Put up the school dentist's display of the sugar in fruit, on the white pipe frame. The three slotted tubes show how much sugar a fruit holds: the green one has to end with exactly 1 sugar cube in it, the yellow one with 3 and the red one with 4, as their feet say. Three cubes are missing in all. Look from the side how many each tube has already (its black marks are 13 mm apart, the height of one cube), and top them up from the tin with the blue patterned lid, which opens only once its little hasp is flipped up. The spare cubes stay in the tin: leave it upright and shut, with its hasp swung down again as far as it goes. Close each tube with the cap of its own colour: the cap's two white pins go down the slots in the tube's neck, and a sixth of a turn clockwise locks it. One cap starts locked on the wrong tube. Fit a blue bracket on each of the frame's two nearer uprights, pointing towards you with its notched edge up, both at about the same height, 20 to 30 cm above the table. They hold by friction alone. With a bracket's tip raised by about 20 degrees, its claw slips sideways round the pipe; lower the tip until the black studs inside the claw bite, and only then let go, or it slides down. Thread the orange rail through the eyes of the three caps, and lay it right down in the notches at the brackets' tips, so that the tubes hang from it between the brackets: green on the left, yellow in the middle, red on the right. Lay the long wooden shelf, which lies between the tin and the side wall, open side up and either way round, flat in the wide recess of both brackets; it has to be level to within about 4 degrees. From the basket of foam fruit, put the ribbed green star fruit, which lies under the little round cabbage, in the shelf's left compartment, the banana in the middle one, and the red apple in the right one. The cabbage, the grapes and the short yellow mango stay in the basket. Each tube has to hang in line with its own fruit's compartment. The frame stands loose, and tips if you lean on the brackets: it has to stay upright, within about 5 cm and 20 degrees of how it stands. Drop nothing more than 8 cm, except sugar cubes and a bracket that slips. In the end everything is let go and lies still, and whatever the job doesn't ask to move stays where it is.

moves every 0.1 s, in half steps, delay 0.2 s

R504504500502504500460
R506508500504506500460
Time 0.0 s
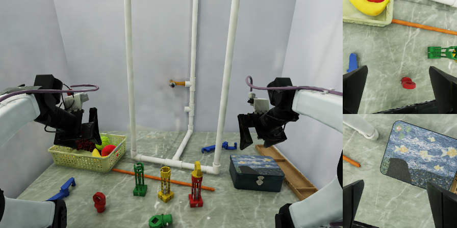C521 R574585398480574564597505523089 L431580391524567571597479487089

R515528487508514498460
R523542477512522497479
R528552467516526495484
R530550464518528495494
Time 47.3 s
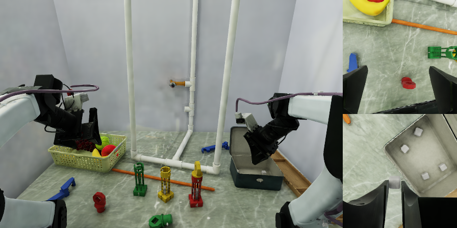C521 R574596393464582544567490574015 L431580391523567571597479487089

R441470487506502508490
R444468493504504506490
R440466499502504506490
R424462500502502506490
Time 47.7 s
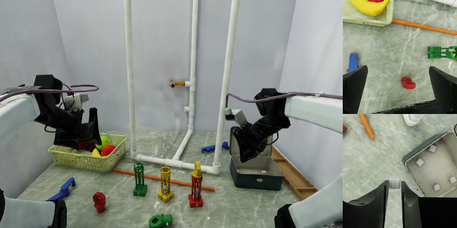C521 R561592389459580544564492576015 L431580391523567571597479487089

R438458507506502506490
R441450517506504508490
R435450521504504506490
R419446520504502506490
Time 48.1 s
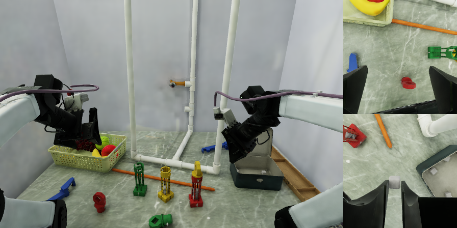C521 R551591386456581539561495579015 L431580391523567571597479487089

R431452515504500506490
R435456515504504506490
R433456517502504506490
R417454518500502504490
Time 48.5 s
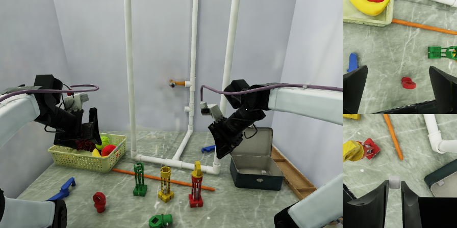C521 R539586386454581536559498581015 L431580391523567571597479487089

R429460516
R432466511500504504490
R432470507498506500490
R414468508496504500490
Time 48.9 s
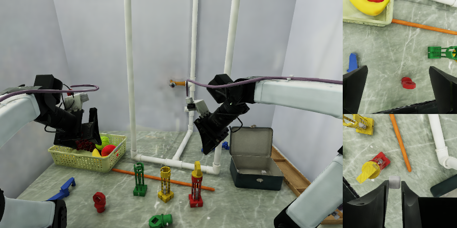C521 R528583387452582533557500582015 L431580391523567571597479487089

R430472507
R436482505498506498490
R436488501498508496490
R418488502500508494490
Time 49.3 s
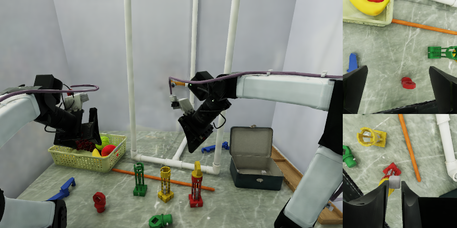C521 R516582387453584528556503583015 L431580391523567571597479487089

R432490501500506496490
R440502503500506494490
R446506503502506494490
R440508505504506496490
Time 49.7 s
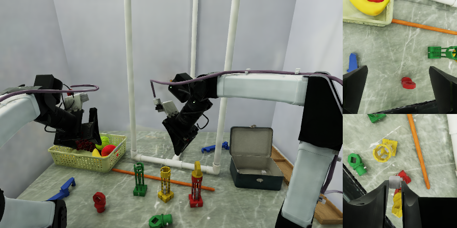C521 R504584385457587525555503583015 L431580391523567571597479487089

R446516501504502498490
R460516506
R473506515508502506490
R479506517508502506490
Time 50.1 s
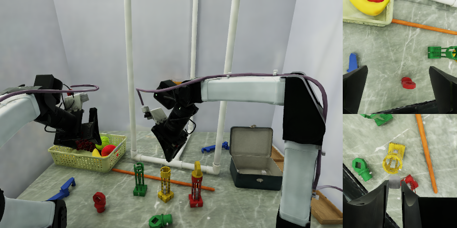C521 R498589384461589523555503583015 L431580391523567571597479487089

R485512513508500506490
R488516509506500504490
R490516508506500502490
R489504511506500504490
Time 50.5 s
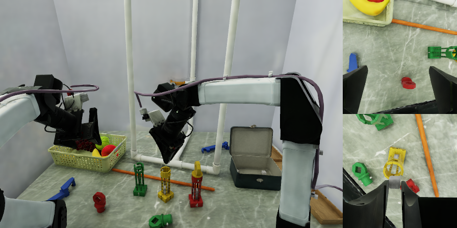C521 R497592384461589524556502583015 L431580391523567571597479487089

R489502511506500504490
R492506508
R496510506504500500490
R496506506
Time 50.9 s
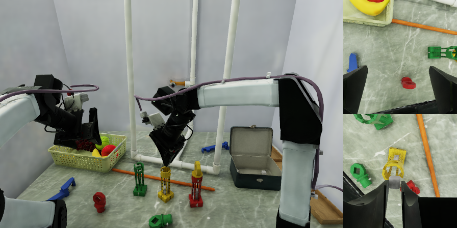C521 R496594384461589524556502583015 L431580391523567571597479487089

R492498508
R492496508506500502490
R492496508506500502490
R492496508506502502490
R492496508506502502490
R492498506
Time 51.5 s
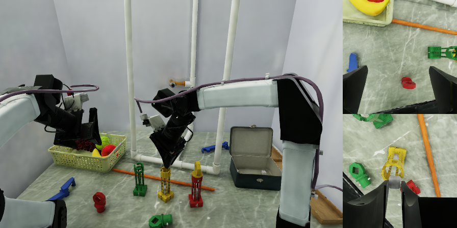C521 R497595384461589524556502583015 L431580391523567571597479487089

R494498506
R496498504
hold
hold
